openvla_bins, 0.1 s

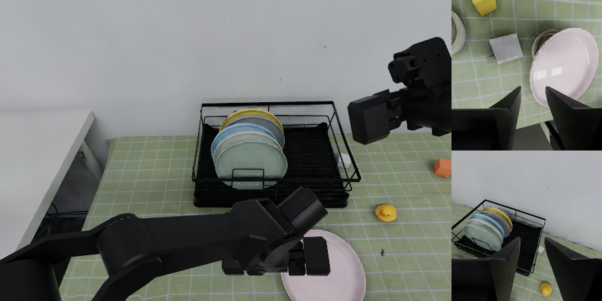R 259 -83 469, -15 -24 96, 94 -32 6, 33. L 106 228 562, 28 51 82, 96 -11 -26, 33. Camera 672, -5 -66 -75

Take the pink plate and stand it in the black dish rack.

128 128 128 128 128 128 97 129 131 132 128 128 128 96
